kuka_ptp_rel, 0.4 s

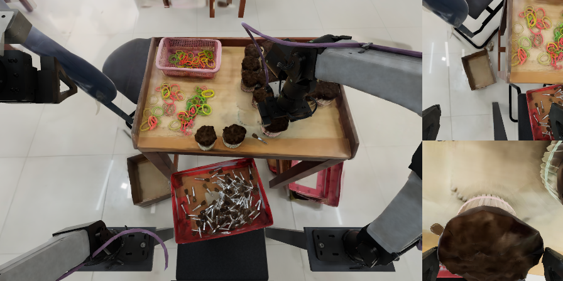R joints 26 117 88 -63 0 15, 336 -150 60, -4 -3 -100, 19 -98 2, 83. L joints 12 74 91 -80 6 10, 272 348 298, 45 -1 -89, 0 -100 2, 90. Camera 56 52 578, 38 0 -92, 0 -100 0

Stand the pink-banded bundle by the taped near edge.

R: PTP_REL {A1 0.10, A2 0.23, A3 -2.16, A4 3.09, A5 0.16, A6 0.16}
R: GRIP(82.9)
